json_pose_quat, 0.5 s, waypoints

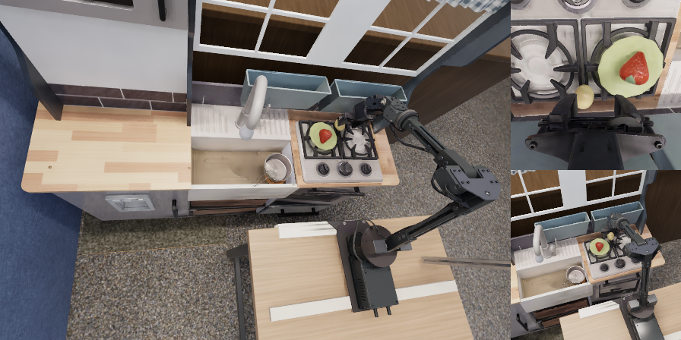R 372 10 88, 20 6 -98, 2 100 7, 48. Camera 0 499 700, 32 -26 -91, -9 -96 25
{"arm": {"position": [0.372, 0.010, 0.088], "rotation": [0.102, 0.012, 0.994, 0.032], "gripper": 0.048}}

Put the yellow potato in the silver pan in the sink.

{"arm": {"position": [0.378, -0.011, 0.078], "rotation": [0.146, 0.037, 0.987, 0.048]}}
